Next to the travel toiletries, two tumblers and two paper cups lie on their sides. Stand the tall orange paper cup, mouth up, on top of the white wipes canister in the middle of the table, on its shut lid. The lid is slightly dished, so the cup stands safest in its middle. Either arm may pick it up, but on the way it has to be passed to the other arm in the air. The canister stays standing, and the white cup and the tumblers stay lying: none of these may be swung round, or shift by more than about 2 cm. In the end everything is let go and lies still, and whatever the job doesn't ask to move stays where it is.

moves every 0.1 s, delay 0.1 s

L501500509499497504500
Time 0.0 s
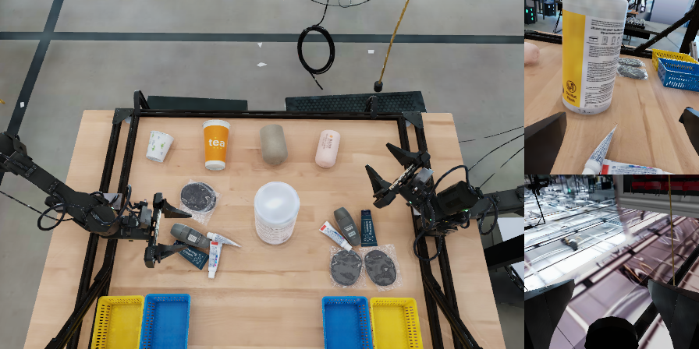C566 R567703355429480568432495427080 L453724313599515500503482402079

L503500518499494509500
L504500531498489515500
L506497538496487517500
L506496546494484519500
L507495550492483520500
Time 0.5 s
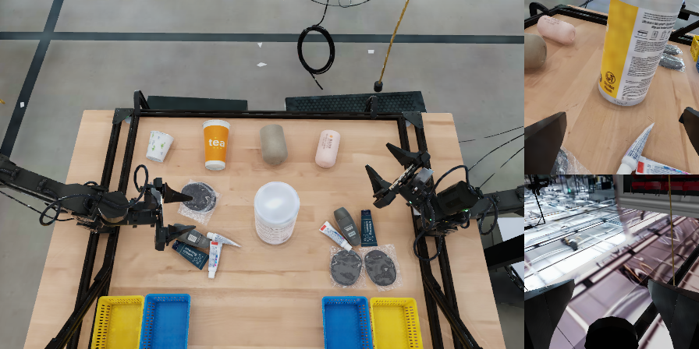C566 R567703355429480568432495427080 L456722329591538517526480406079

L507498551490482520500
L507498550489482519500
L506498548489481518500
L506498548488480517500
L506500546487479516500
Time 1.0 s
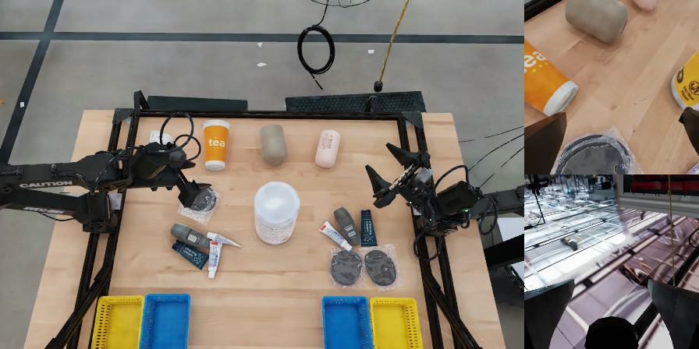C566 R567703355429480568432495427080 L459722355563570533563480425079

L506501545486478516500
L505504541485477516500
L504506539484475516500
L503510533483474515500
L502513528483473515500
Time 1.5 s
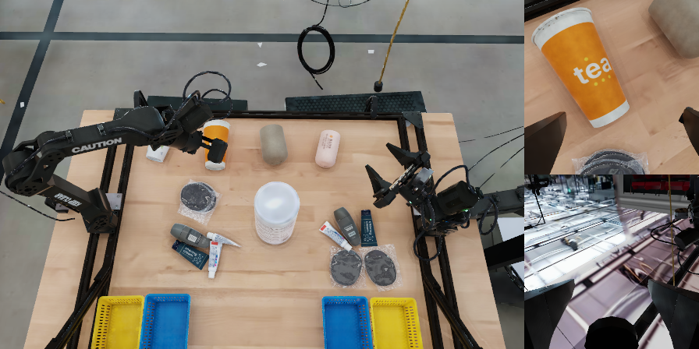C566 R567702355429479568432495427080 L462725375527592530592485463079

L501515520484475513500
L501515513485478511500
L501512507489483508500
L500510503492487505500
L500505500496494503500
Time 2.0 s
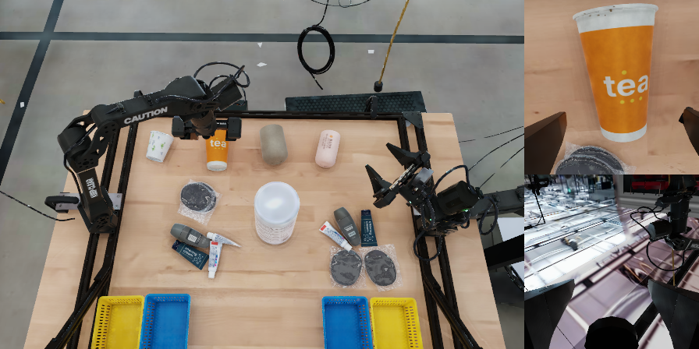C566 R567702355429479568432495427080 L462731382503599515600497498079

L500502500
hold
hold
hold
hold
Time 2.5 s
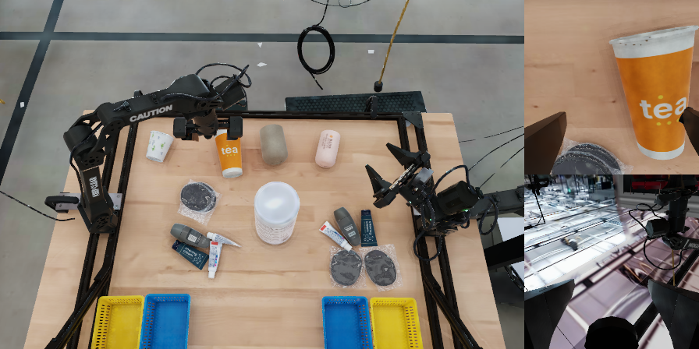C566 R567702355429479568432495427080 L462732382501599512600499501079

L506499496500498500500
L514497491500495500500
L523495486500492499500
L527495484500491499500
L520501490500492499500
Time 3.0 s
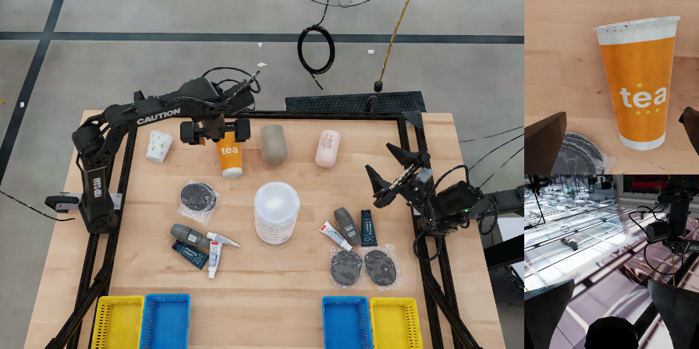C566 R567702355429479568432495427080 L469731378500599513600499508079

L511507495499493500500
L504506499499496500500
L502501499
hold
hold
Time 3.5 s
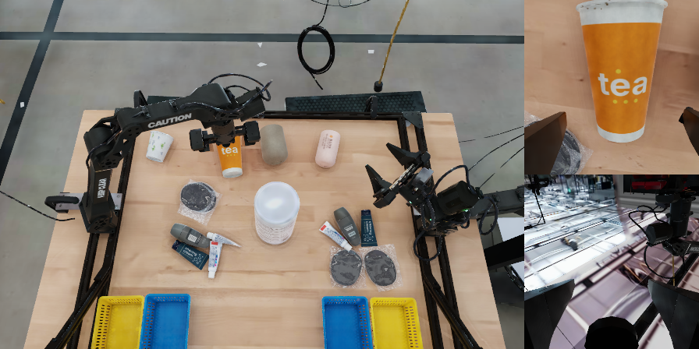C566 R567702355429479568432495427080 L473733376500599512599498516079

hold
L500509501
L500518503
L500529504
L500535504
L500535503
L500532503
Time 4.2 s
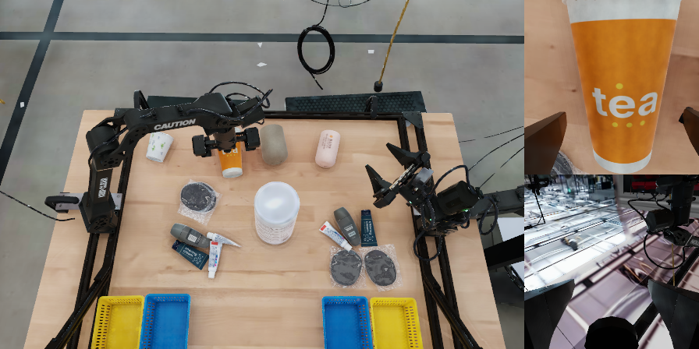C566 R567702355429479568432495427080 L473746377500599512599498516079

L500524503
L500519502
L500512501
L500508500
L500504500500500501494
